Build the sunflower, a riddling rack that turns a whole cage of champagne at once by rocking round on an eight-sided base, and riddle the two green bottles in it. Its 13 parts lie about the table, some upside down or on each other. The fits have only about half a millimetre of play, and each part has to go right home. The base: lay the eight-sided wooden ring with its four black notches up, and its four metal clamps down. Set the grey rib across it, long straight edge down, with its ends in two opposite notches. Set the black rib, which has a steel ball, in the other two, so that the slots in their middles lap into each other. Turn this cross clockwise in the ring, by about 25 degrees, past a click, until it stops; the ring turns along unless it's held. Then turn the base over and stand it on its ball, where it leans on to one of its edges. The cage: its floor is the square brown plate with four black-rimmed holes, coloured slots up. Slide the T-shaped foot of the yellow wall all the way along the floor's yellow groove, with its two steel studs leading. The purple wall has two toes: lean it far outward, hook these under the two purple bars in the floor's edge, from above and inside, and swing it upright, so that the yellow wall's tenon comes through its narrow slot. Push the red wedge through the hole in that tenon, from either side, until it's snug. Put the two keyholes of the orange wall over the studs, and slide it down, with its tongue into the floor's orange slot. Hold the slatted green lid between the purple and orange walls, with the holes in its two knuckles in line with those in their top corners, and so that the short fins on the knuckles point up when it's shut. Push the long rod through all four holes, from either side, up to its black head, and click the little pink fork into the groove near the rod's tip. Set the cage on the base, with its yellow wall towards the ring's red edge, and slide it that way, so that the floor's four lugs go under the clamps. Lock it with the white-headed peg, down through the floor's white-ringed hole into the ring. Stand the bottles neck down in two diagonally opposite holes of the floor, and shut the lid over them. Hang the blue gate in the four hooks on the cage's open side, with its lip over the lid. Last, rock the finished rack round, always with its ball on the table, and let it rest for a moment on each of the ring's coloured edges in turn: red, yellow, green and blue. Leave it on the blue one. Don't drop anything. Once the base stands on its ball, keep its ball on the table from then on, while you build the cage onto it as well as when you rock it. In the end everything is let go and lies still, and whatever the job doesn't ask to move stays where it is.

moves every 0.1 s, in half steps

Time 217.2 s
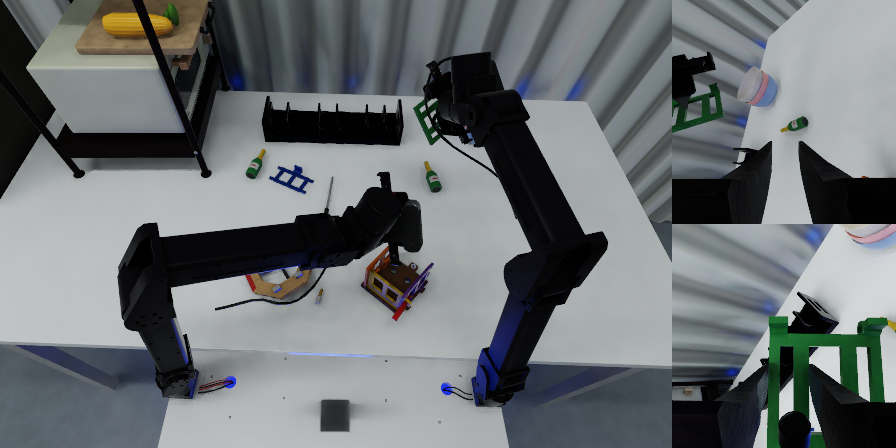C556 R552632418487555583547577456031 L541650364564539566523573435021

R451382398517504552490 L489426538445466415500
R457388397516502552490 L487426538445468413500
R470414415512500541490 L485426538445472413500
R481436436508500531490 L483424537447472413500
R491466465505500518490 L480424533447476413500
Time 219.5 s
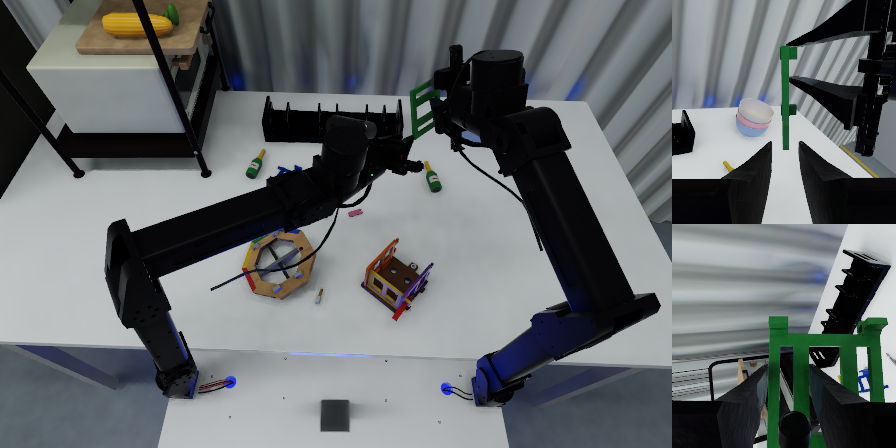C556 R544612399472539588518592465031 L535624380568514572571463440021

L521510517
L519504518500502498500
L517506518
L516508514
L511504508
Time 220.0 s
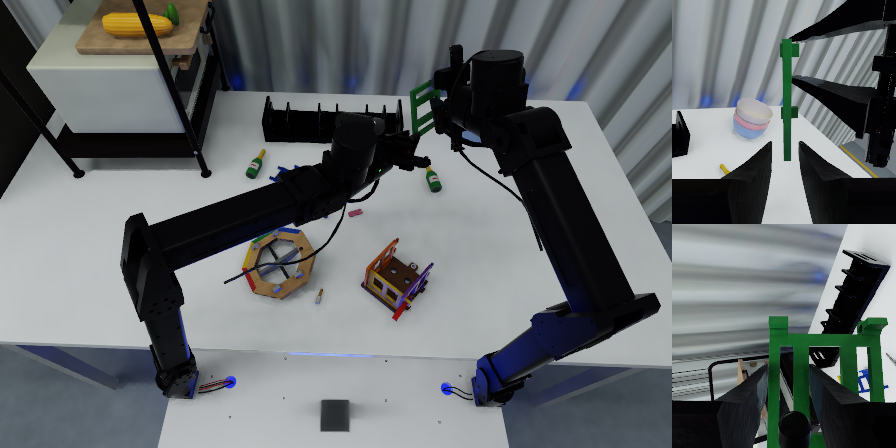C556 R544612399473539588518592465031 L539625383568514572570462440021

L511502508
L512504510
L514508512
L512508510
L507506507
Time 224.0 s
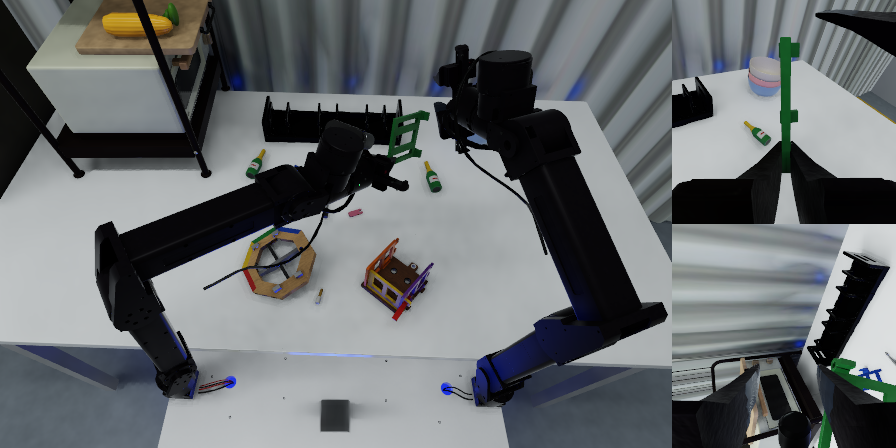C556 R546610396473538588518592465045 L527636375565540564575480436006

L375508475508504584495
L394442521527492575495
L415400555539484563495
R502496488 L429382569544478556495
R507490477 L429386567542474557495
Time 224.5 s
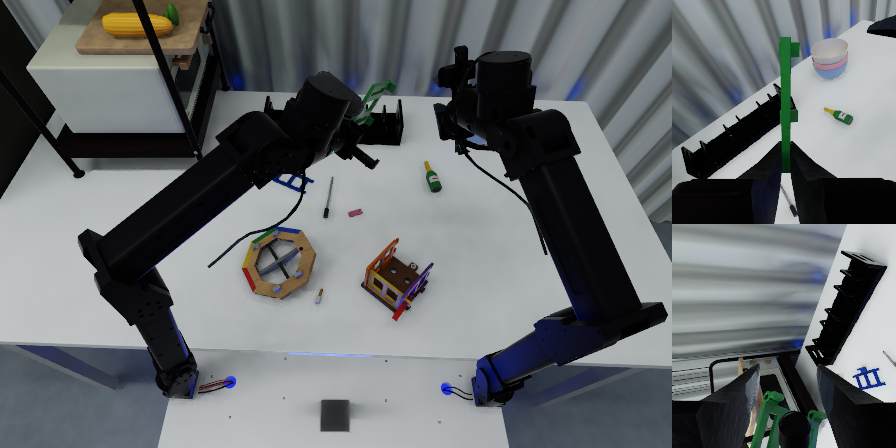C556 R546610395473539588518592465045 L508615384537546581578532446006

R502472484489498495480 L449418525536496570495
R495460497482498488480 L468450486526516583495
R484494514477496481488 L507508438508546586495
R479538521473496478500 L533548408495566581495
R463586538471490468500 L548576384486580571495
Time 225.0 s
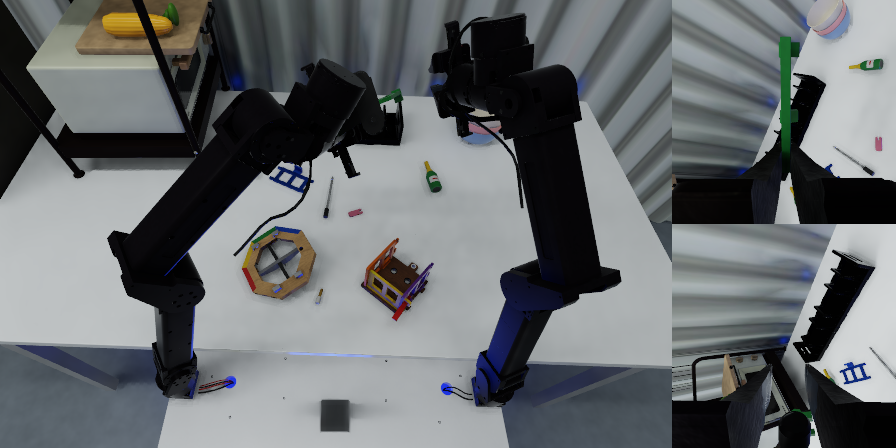C556 R542606397475552582529585455026 L509611375533553578531572438006

R448614548472486458500 L548580372480584559495
R437632551475480451500 L537580363479582549495
R436638545477478449500 L528584359478580544495
R437634537481476450500 L514588357477578540495
R436636533483474450500 L506588360479578535495
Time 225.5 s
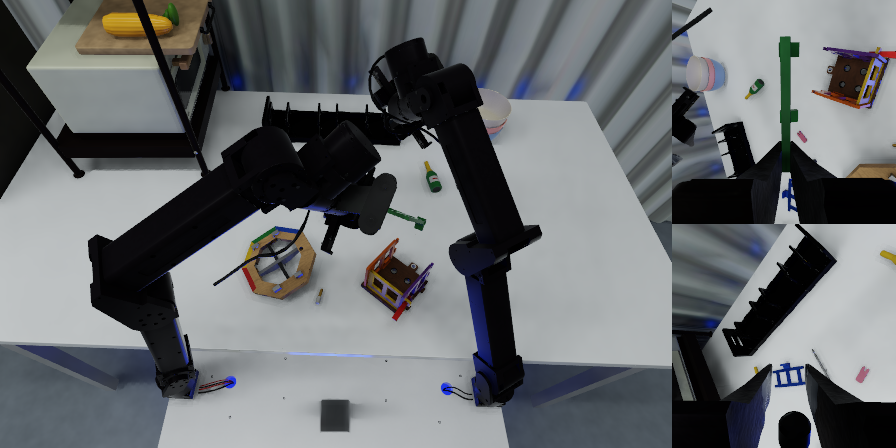C556 R526637408485574566564558450026 L516630343547578540461560430006

R437640525485472450500 L500606383484564533495
R438642519485470450500 L499620405490552530495
R437638513487468451500 L507622477506514517495
R439642509487468451500 L513614536519484505495
R441644500487468453500 L511580561526470496495
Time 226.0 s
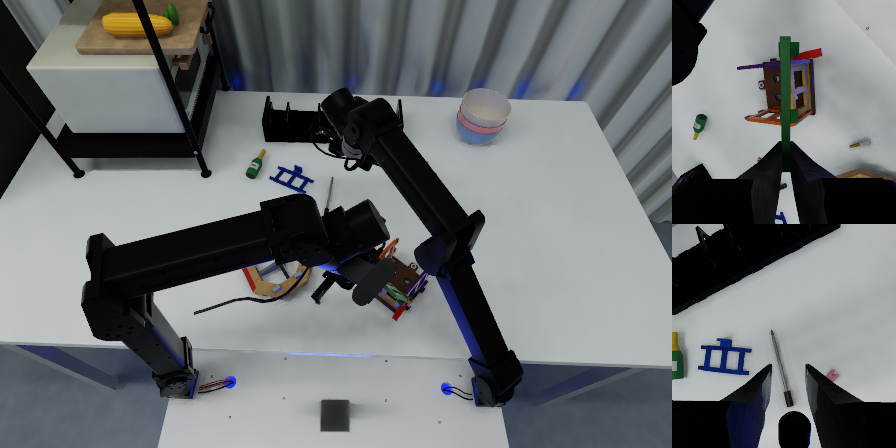C556 R510671410500585553591522465026 L517659334538587533438550439006

R445646496487468453500 L506552554521472493495
R449640493492468459500 L502520528511484492495
R452640493495470462500 L500502512503492495495
R461602508508480483500 L498494502
R473572520516490500500 L496496501
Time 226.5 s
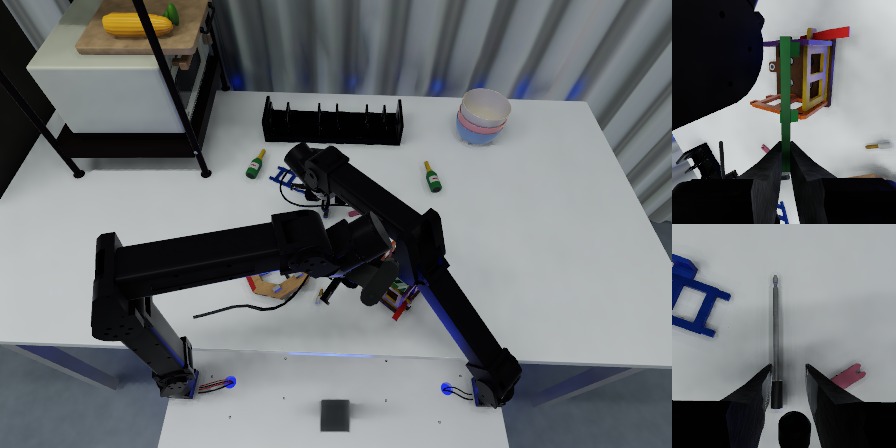C556 R499703407511586549599495486026 L518664339537583542445556437006

R487528522515498508500 L496498501
R493492521513502508500 L496498501
R500488512507502503500 L496498501
R505498505 L496498501
R507502503
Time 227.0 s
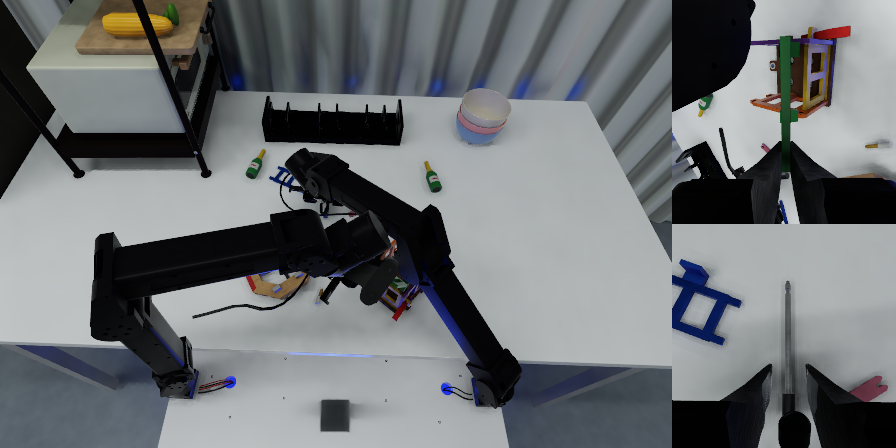C556 R497704409507584554599500487026 L517664339537583542446556437006

R507502503
R505500503
hold
hold
hold
R499514508
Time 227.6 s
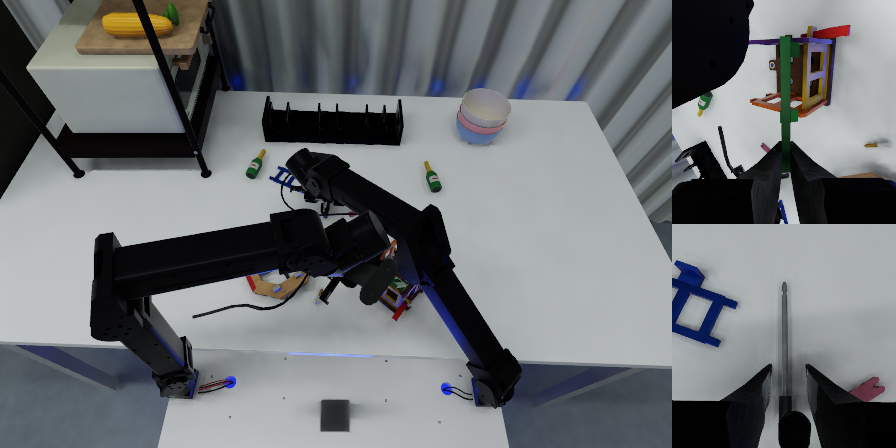C556 R498704409508584554599500487026 L517664339537583542446555437006

R498524514500498500500
R498528516
R500528514
R495522511
R495520511
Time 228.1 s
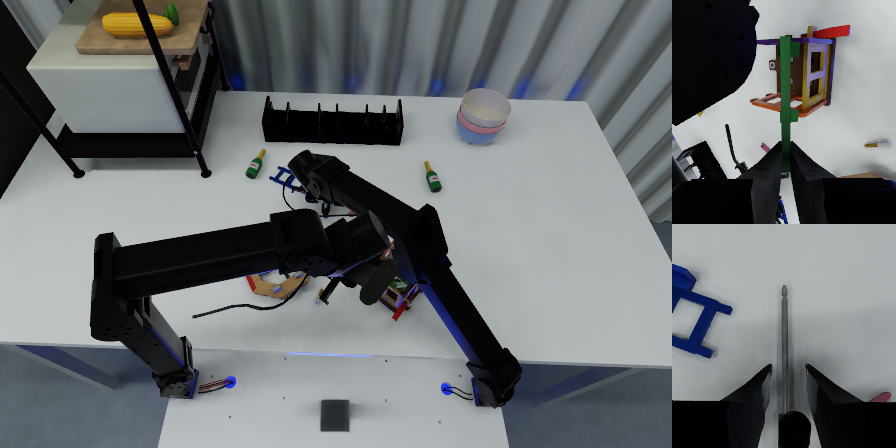C556 R498708413508583555599499487026 L517664339537583542446555437006

R495518507500496502500
R497516507
R497518507
R495514509
R497516505
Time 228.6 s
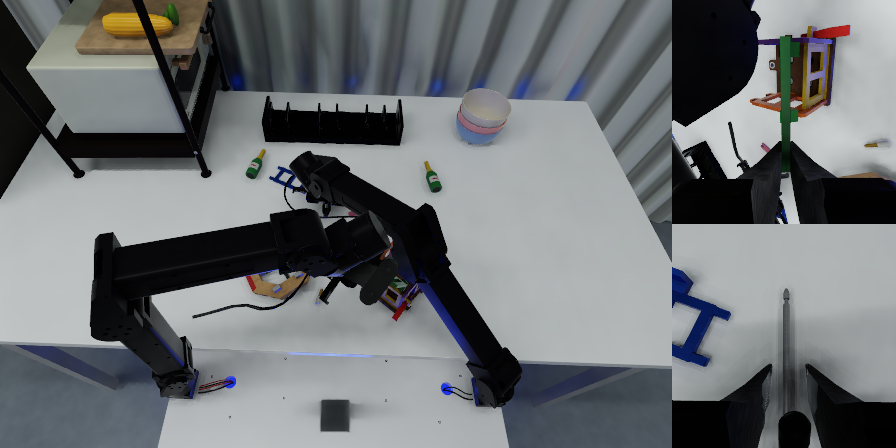C556 R498711415507583556599500487026 L517664339537583542446555437006

R496514501
R496508499
R496508499
R496508499
R496508499
R498506498
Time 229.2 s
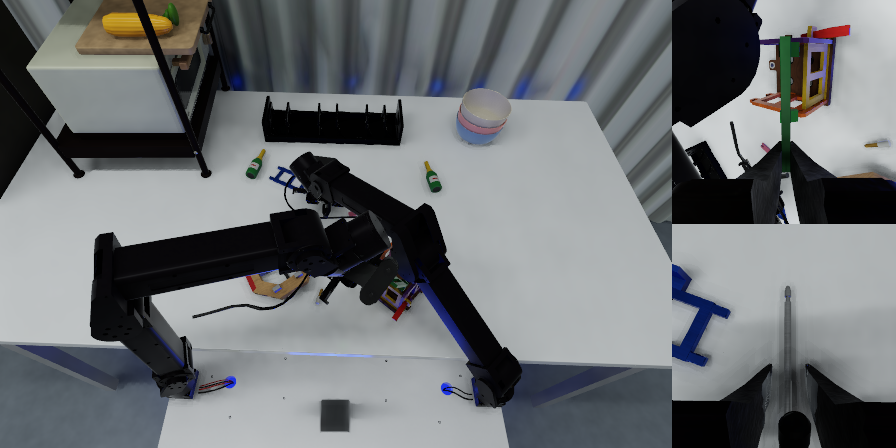C556 R498712415507583555599500488026 L517664339537583542446555437006

hold
hold
R500502500500500500475
R500502500500500498475
R500502500500500498487
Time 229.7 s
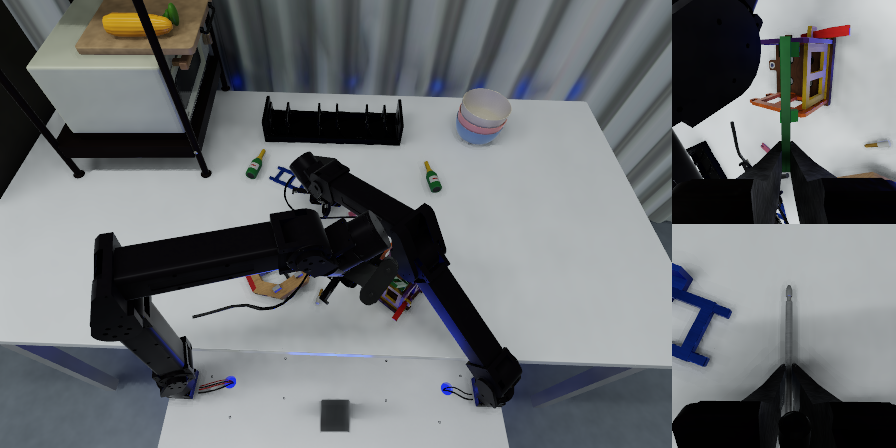C556 R498712415506583555599500488005 L517664339537583542446555437006

hold
hold
hold
hold
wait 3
R504478499 L500512500
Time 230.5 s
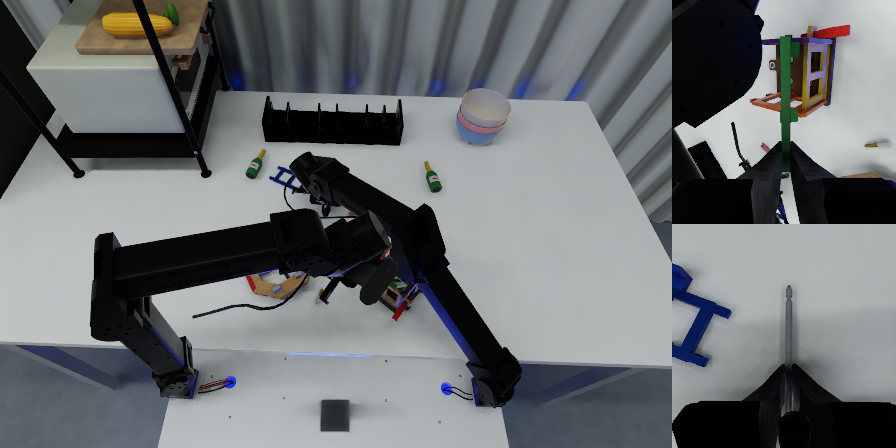C556 R498712415507583555599499488005 L517664339537583542446555437006

R506454499498500498496 L500522500
R528430500492496497496 L502530500
R550420499487492494496 L504528501
R599438488472482490496 L504516501
R632446479464474489496 L504506501
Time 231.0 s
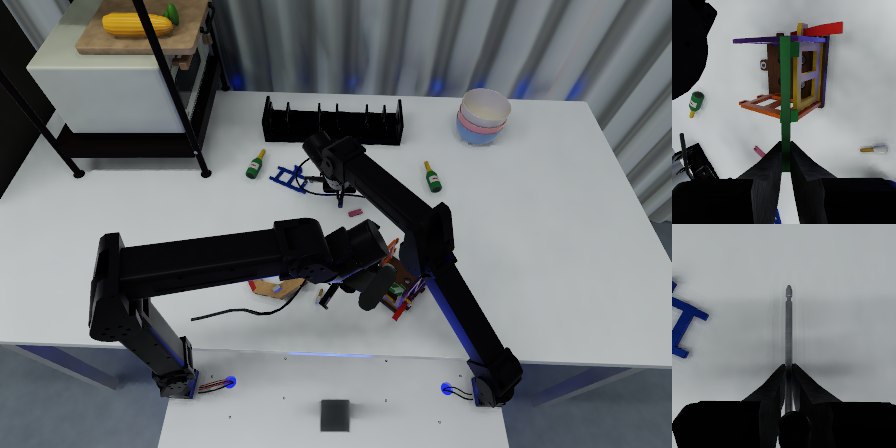C556 R510699413509589545600492496005 L517669339536584542446555437006

R644456463459468494496
R640466450457466498496
R627470427458464504496
R619468414461464510496
R609468402464466517496
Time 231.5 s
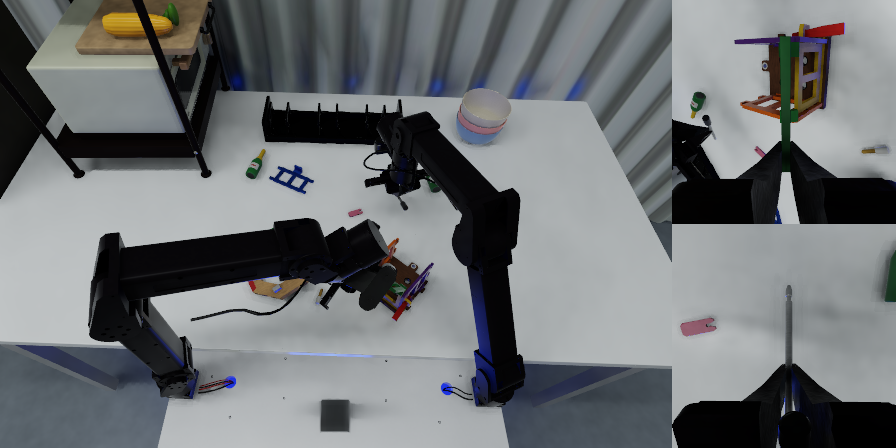C556 R544692399503599514598495521005 L517669339536583542446555437006

R602468395467466523496
R588470380472466530496
R577472372475468534496
R560472364480470541496
R547474358482472547496
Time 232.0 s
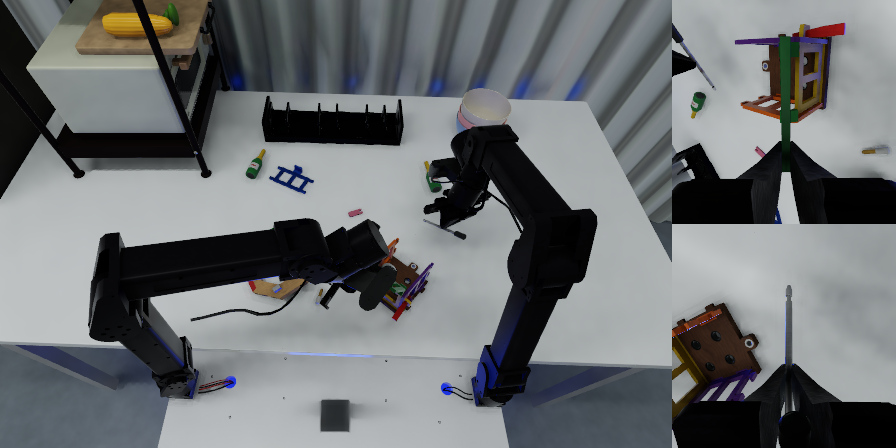C556 R566687370480597489589523539005 L517669339537583542446556437006

R527474351491474554496
R515476346496478559496
R491480348507482566496
R474482348514486569496
R452490359526494571496
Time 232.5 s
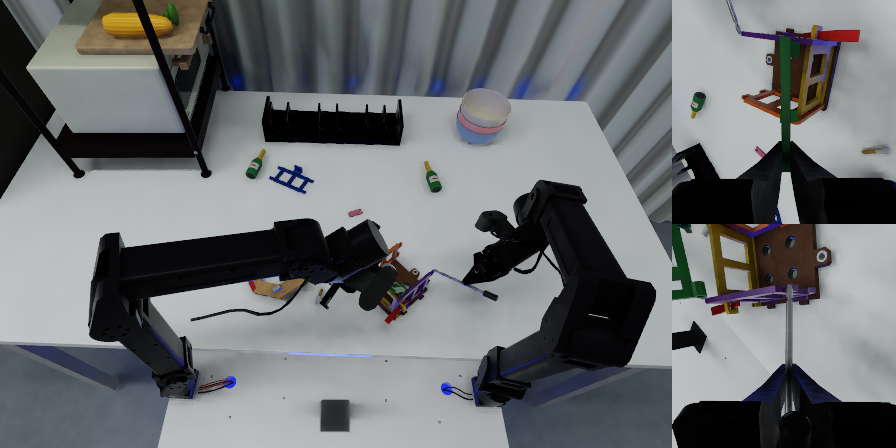C556 R569685334442580484566557549005 L517669339537583542446556437006

R435496368530502572496
R439514412524506555496
R448526447512504539496
R460528489507504521496
R466522515508504511496
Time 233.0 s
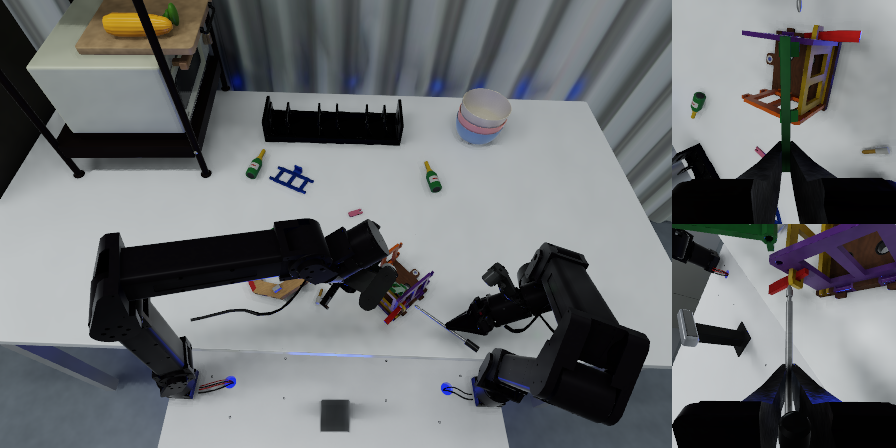C556 R558691317421560490547571553005 L517669339537583542446556437006

R477508521507506507496
R488498512503506506496
R493492505503506506496
R492492503503504506496
R492492503503504506496
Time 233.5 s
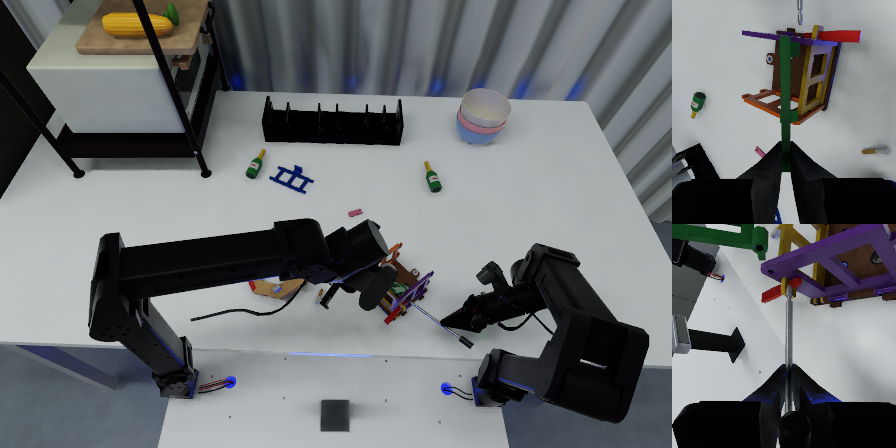C556 R557692319420560492547570554005 L517669339537583542446556437006

R492492503503504506496
R494494501
R496496501
hold
hold
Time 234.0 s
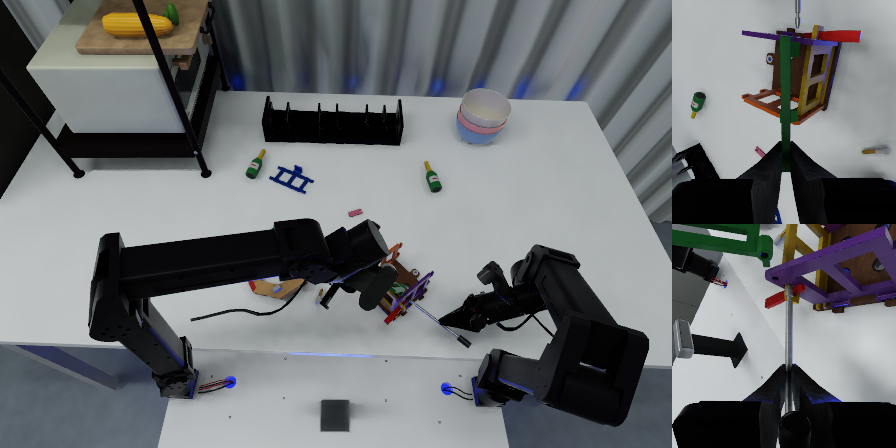C556 R556691319419558494546570554005 L517669339537583542446556437006

hold
R493498493491506509496 L496498503500508500495
R486498488482510519496 L495498505502518500495
R484498486479512521496 L495498505500520500495
R486498488483512521496 L497498505500520500495
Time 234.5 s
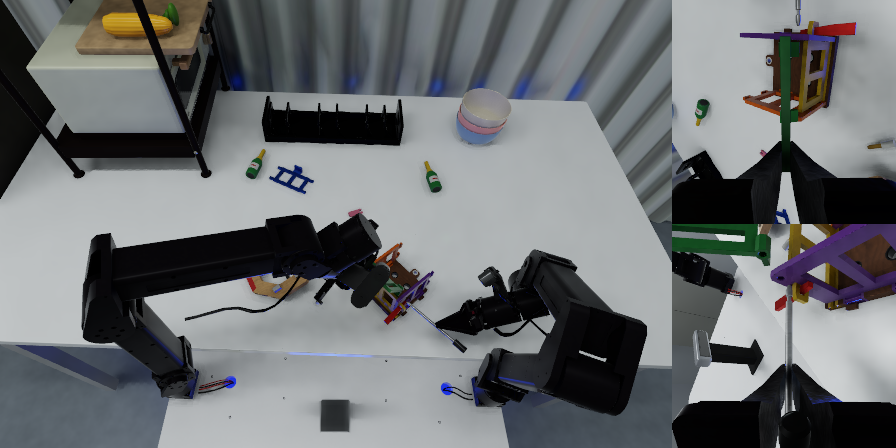C556 R554691317413549493542580543005 L516669340540583539441556442006

R488498490486510518496 L498498502500516500495
R488498490486510516496 L500498500500510500495
R488498490484510516496
R491498491486508514496
R495498495493504509496
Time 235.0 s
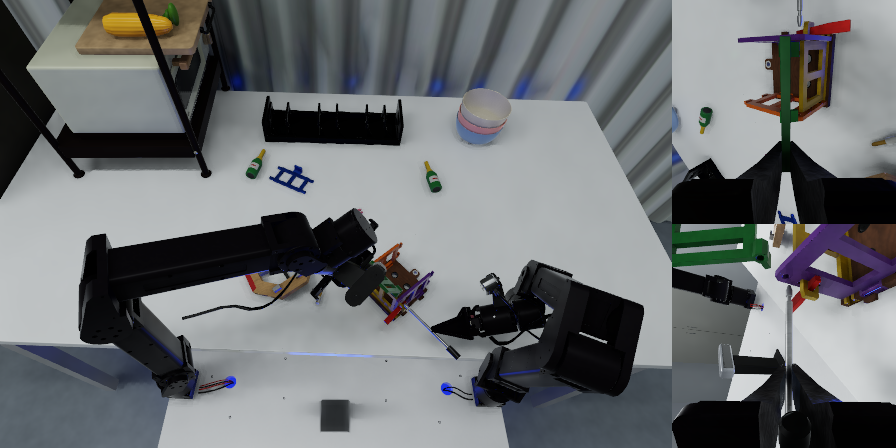C556 R551691315407537495534589530005 L516669340542583537437556446006

hold
hold
hold
hold
L498506500493500495495
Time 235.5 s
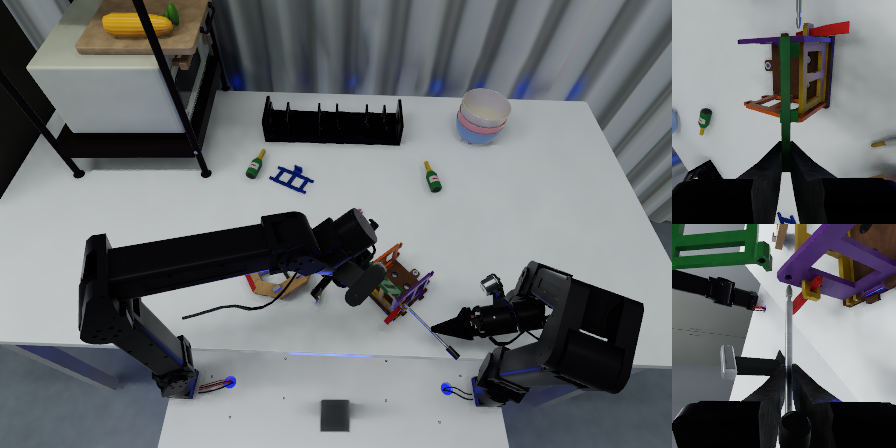C556 R551691315407536496533589530005 L516669340542583536438556445006

L496512503488500490495
L498514502489500492495
L502514500493500493495
L502512498
L500512500
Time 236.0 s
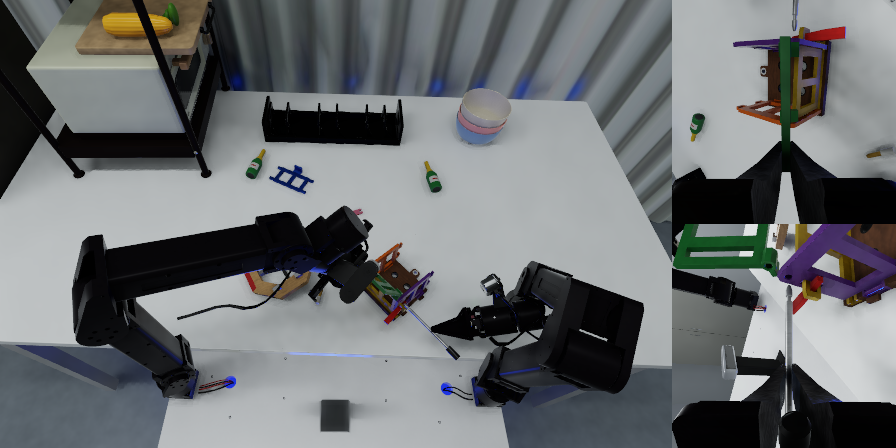C556 R551691315407536496533589530005 L515672340546583532440555442006

L499504504
L497502507
L497502505502500502495
L498502502505500505495
L502502500509500507495
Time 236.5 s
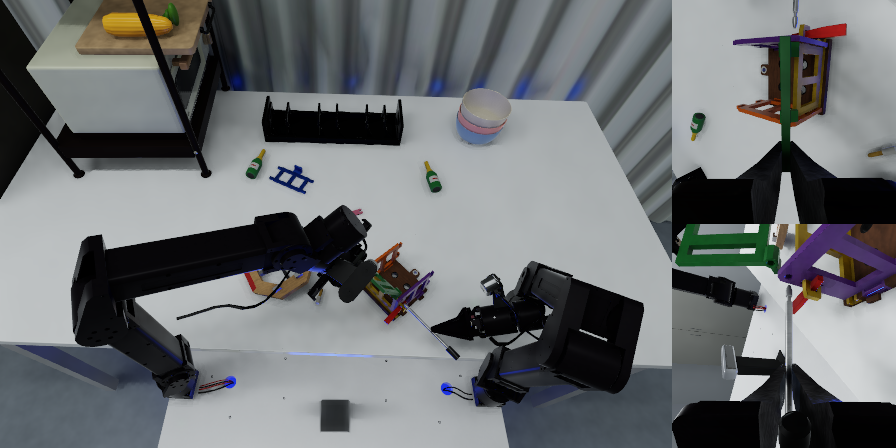C556 R551691315407536496533589530005 L515672341546583532440556443006

L503504495511500508495
L501508496509498509495
L502510498507498507495
L500508500
L500504500
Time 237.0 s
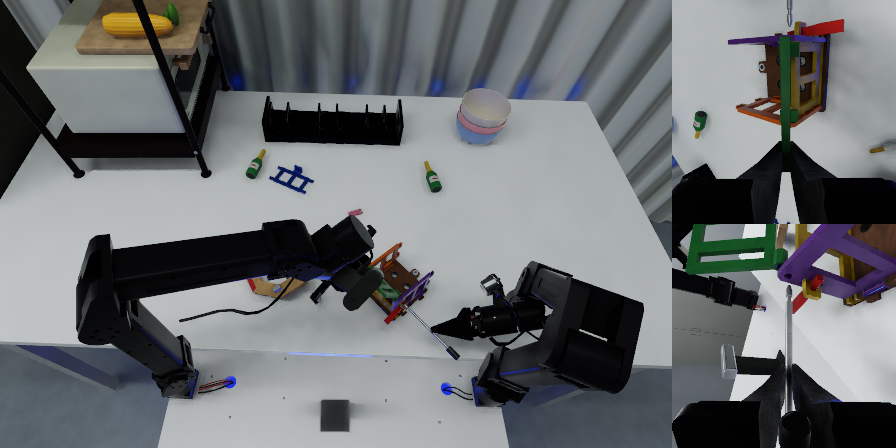C556 R551691315407536495533589530005 L516673340543583537437556446006

hold
hold
hold
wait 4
L500506500
L502510498
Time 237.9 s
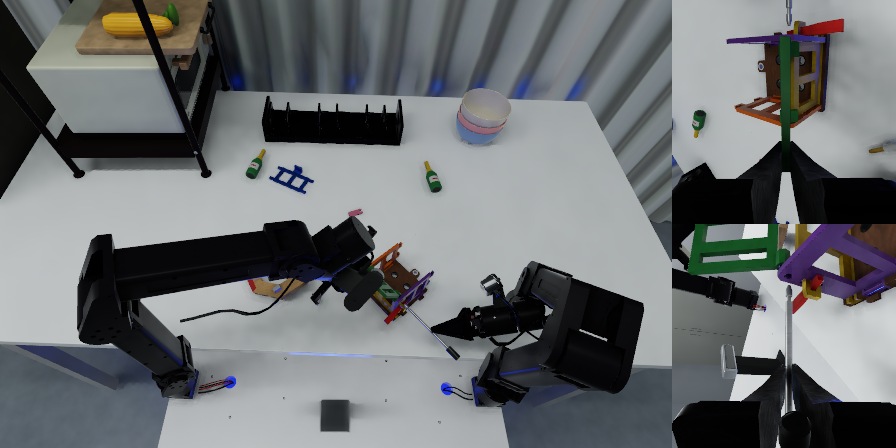C556 R551691315407536495533589530005 L516674340542583537437556446006

L502510498
L502504500
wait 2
R499498504 L502500502
R495496507 L502502502
R493496511
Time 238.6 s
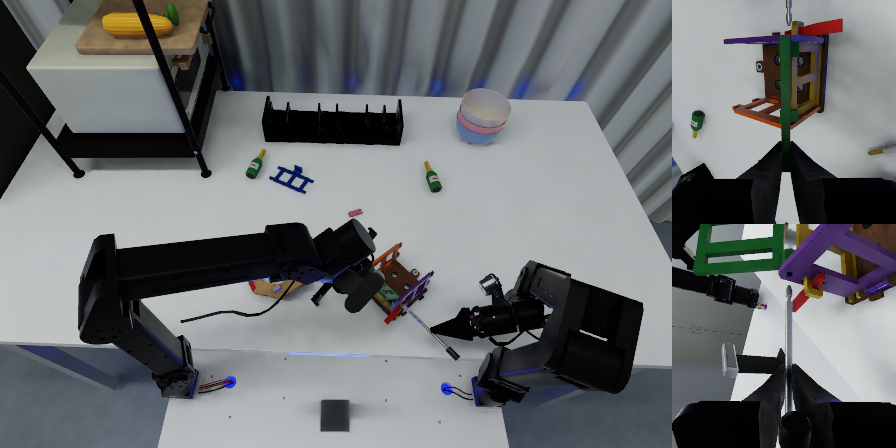C556 R551691314407536494533590529005 L516675340542583537437556446006

R492496517502504500496
R493498519
R491498520
R494498515
R498498512
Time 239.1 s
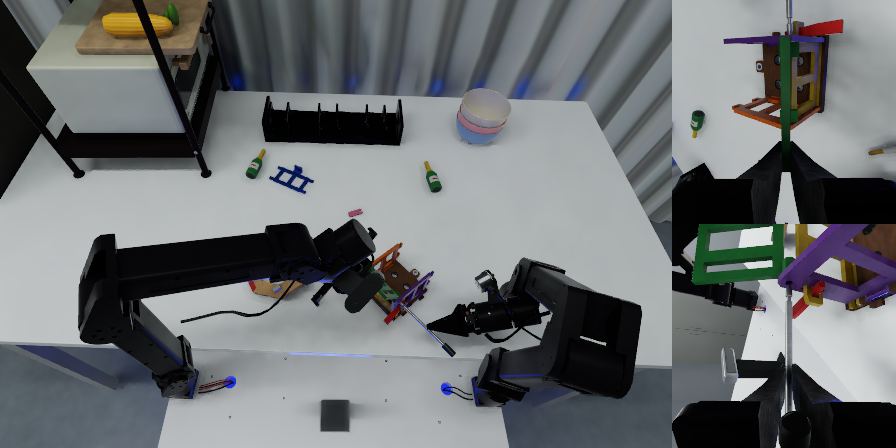C556 R549691316407537494534590529005 L516675340542583537437556446006

R499498510
R499498510
R499498510
R499498510
R499496510
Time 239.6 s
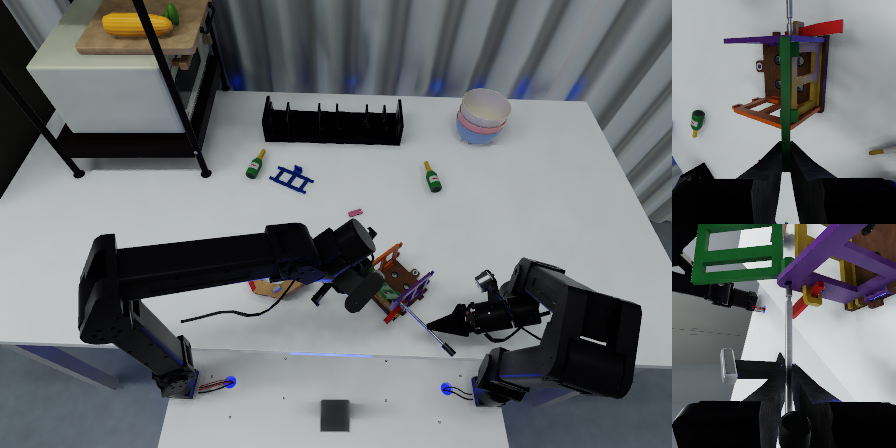C556 R549691316407537494534589529005 L516675340542583537438556446006

R499496508
R499496508
R499496506
R499498504
R498498502 L501500496
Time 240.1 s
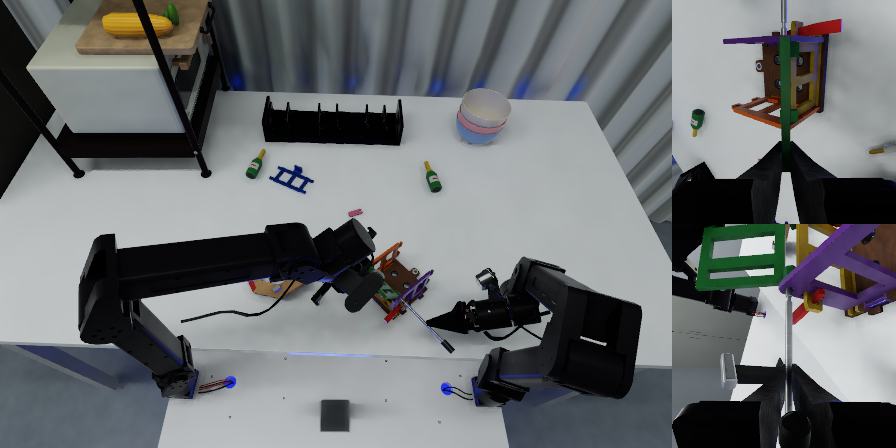C556 R549690318407536497534589530005 L516675340542583538438556446006

hold
R499500496
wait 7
R495500507
R490500514
R492500515
R492500515
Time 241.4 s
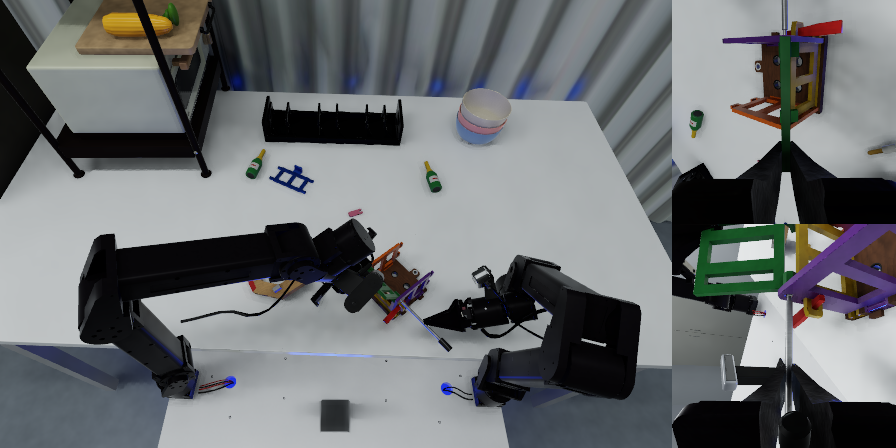C556 R548690319407537495534590529005 L515675340542583537437556446006

R490500516
R489500520
R489500522
R491500520
R491500520
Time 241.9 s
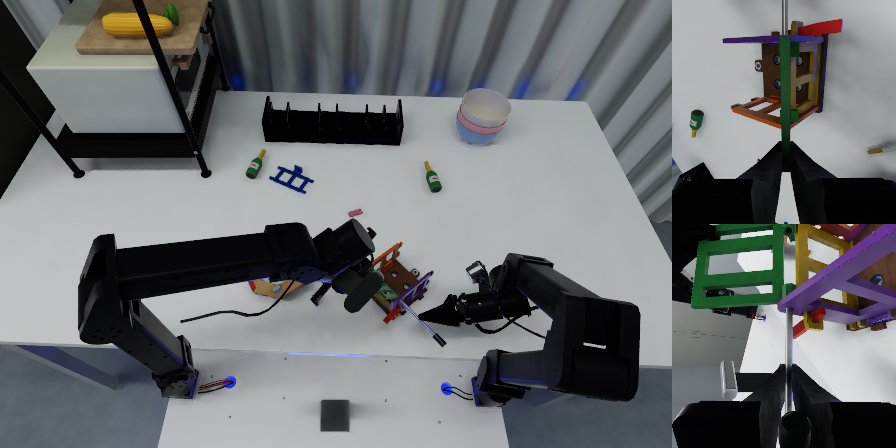C556 R545690321407537495534590528005 L515675340541583537437556446006

R494500517
R496500515
R500500512
R499500510
R499500508
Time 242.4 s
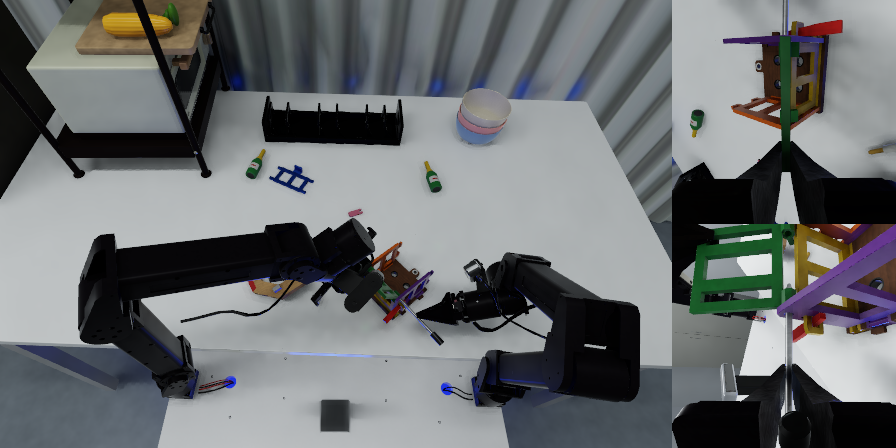C556 R545691322407537495534590528005 L516675340542583537437556446006

R501500508
R501500508
R501500504
hold
L496502501
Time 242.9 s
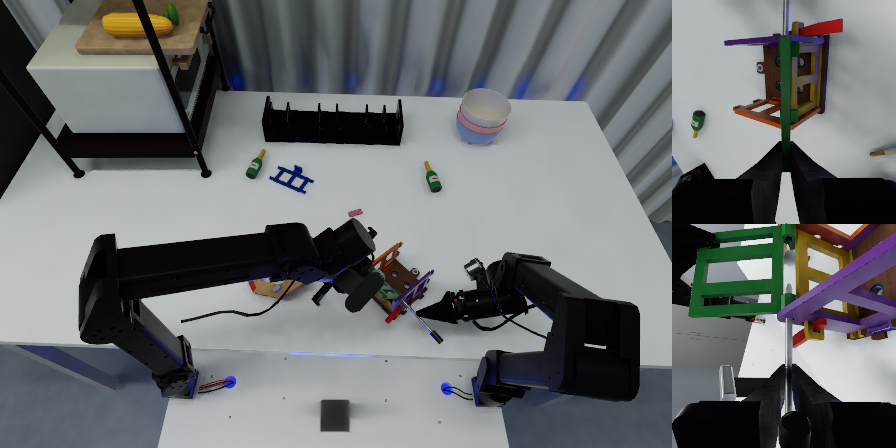C556 R544691323407537496534589529005 L516675340542583537438557446006

L496502501
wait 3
R497498508500498498496
R494498515500494498496
R491498520
R487498520
R490498514
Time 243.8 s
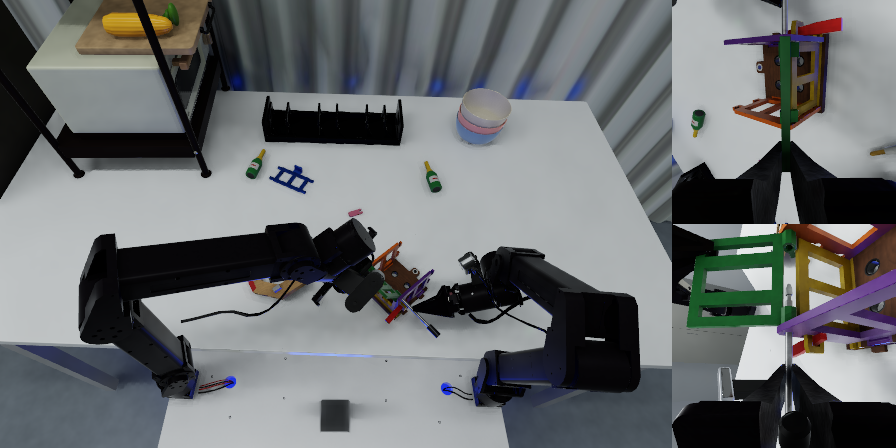C556 R543690326408538493534589531005 L516675340542582538438557446006

R492498513
R490498514
R490498514
R490498514
R490498514
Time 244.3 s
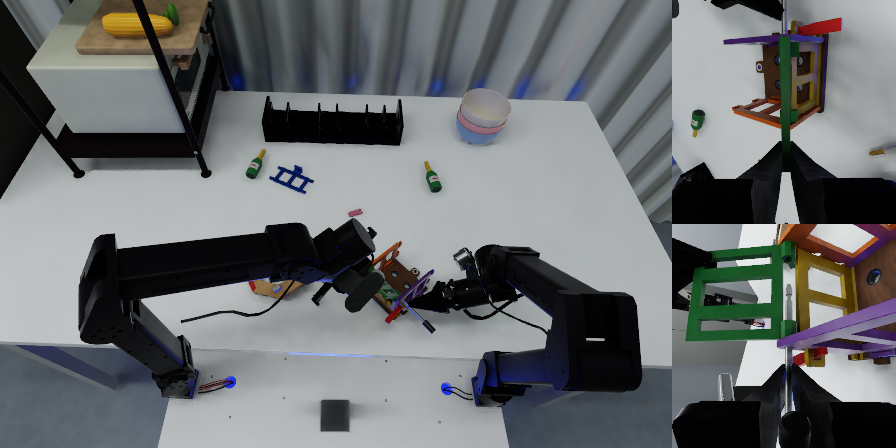C556 R541690328408538493534589529005 L516675340542583537438556445006

R490498516
R493498511
R497500507
R499500504
R499500504
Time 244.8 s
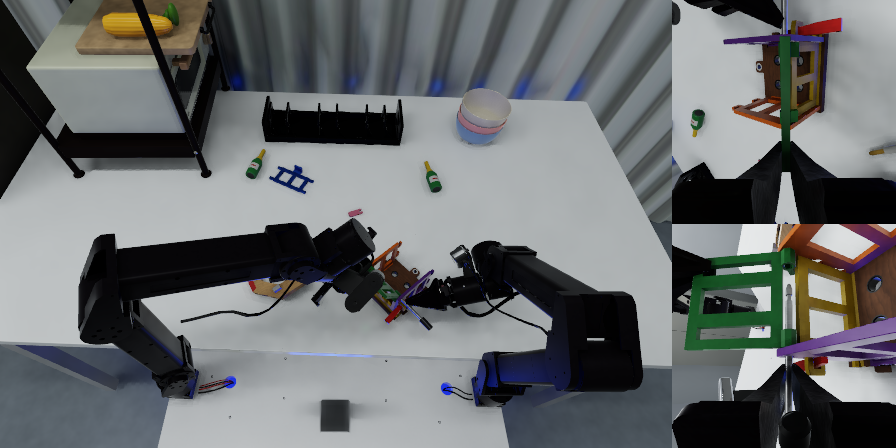C556 R540690329408538493534589529005 L516675340542583538438556445006

hold
hold
hold
hold
R500500502500500500521
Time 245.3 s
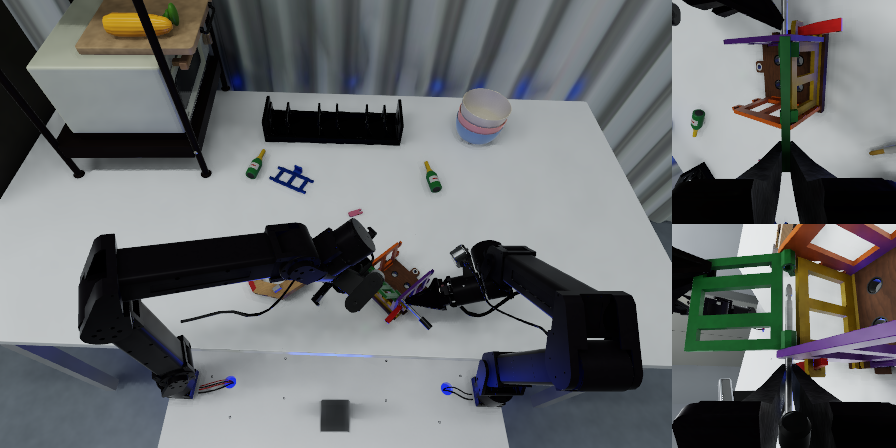C556 R539690329407537493534589530007 L516675340542583537438556445006

R500500502500500500521
R500500500500500500516
R501504494
R501504494
R501504494
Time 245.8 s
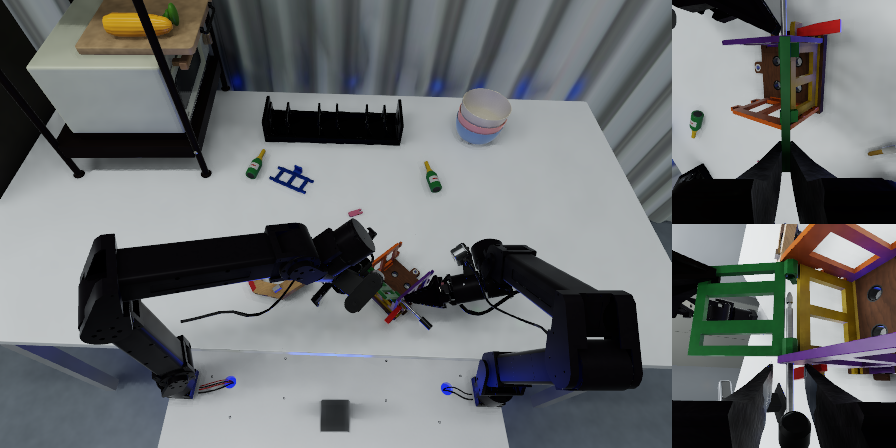C556 R539690330407537494533589531024 L516675340542583537438556445006

R501504496
R514504482
R525506466502500500500
R520506469
R516504471504498501500
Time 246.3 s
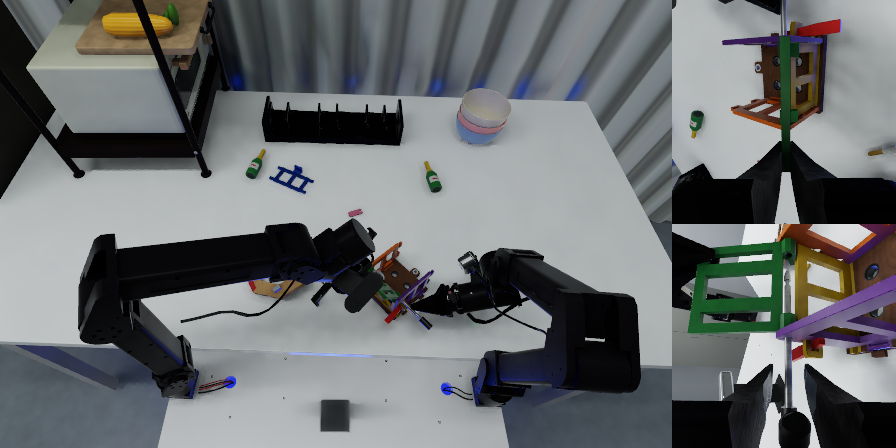C556 R543691326407536495533589530024 L516675340542583537438556445006

R519504475
R518504471
R515504476502496502500
R511502478
R509502480
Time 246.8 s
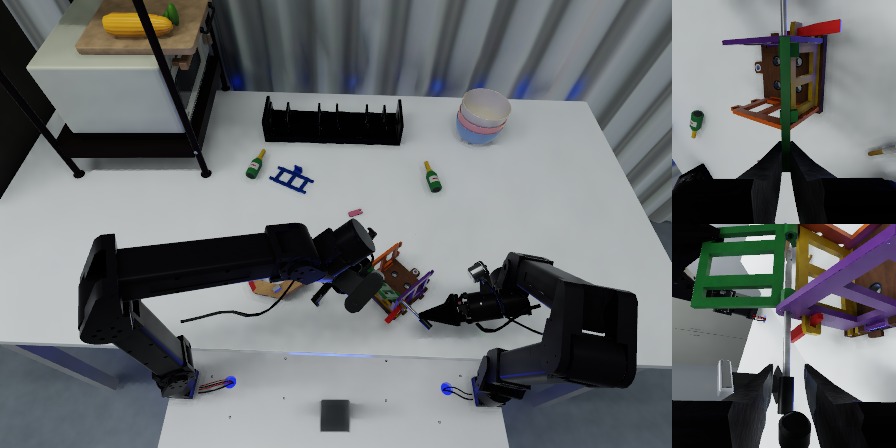C556 R546691322406535496532589533024 L516675340542583537438556445006

R509502480
R510502482
R509502480
R508500483498498502500
R504500487
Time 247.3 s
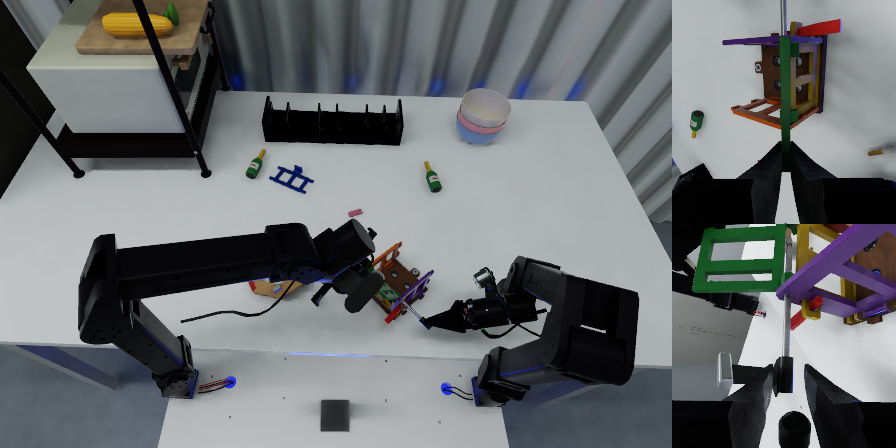C556 R548692319406534496531589534024 L516675340542583537438556445006

R501500492
R499498494
R499498494
R499498494
R499500494
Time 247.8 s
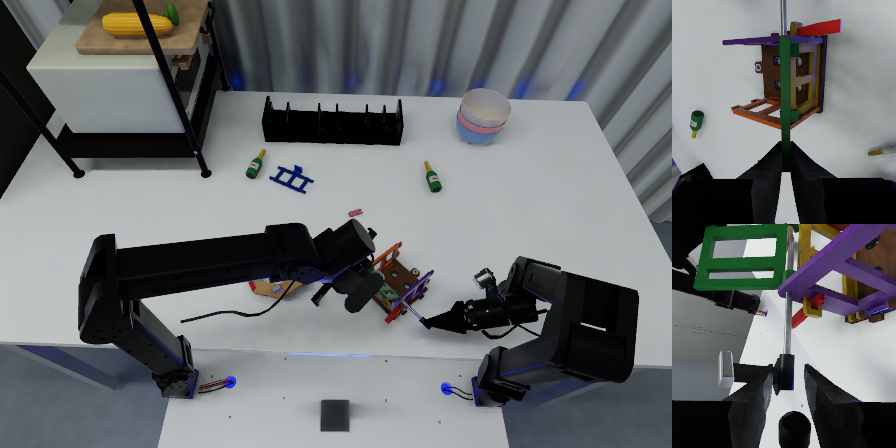C556 R548692318406534495530589534024 L516675340542583537438556446006

R499500496
hold
R500500498500500500476
R500500500500500500476
R500500500500500500488
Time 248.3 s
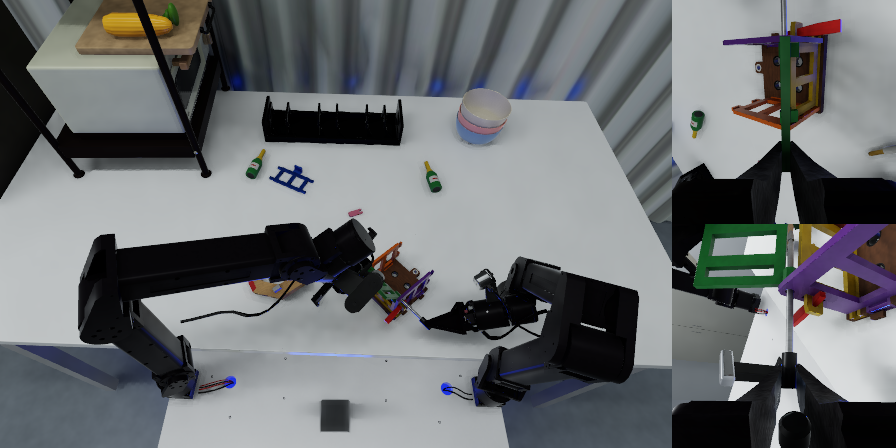C556 R548692318406534495530589533011 L516675340542583537438556446006

R500500500500500500490
R500500500500500500490
R500500500500500500490
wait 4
R494498503497504496490
R489496508495506495490
R486496512495504497490
R486498516
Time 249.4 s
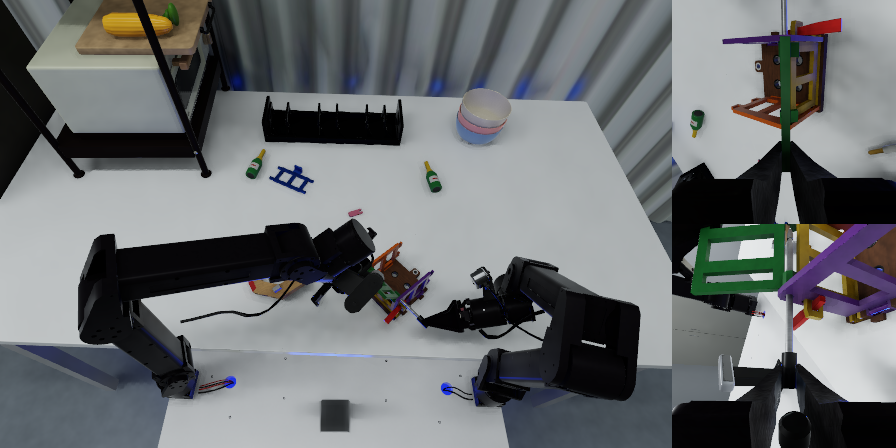C556 R547691319407536495533589531011 L516675340542583537437556446006

R490498514
R492498513
R490500516
R490500516
R490500516
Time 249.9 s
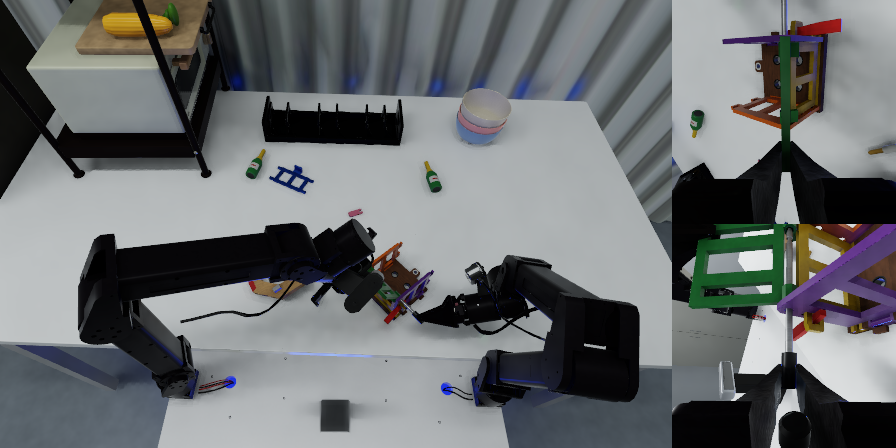C556 R545691321407536495533589530011 L516675340542583537437556446006

R490500516
R492500515
R495500511
R497500508
R499500506
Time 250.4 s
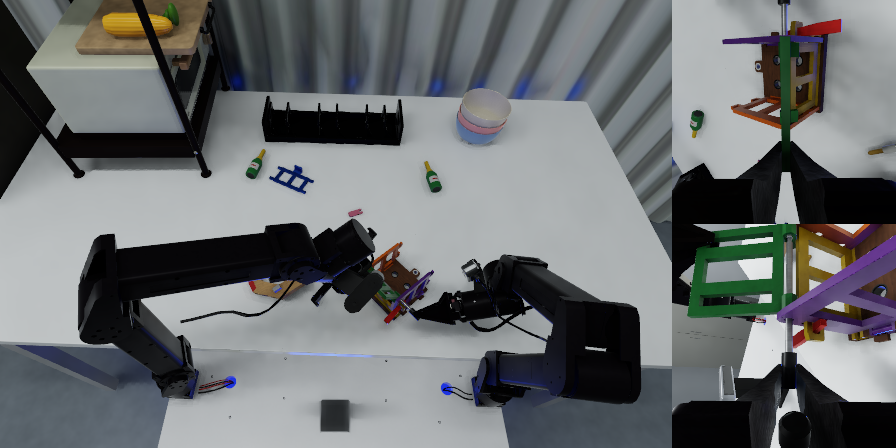C556 R543691322407536495533590529011 L516675340542583537437556446006

R501500506
R501500506
R501500506
R501500504
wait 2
R493500509
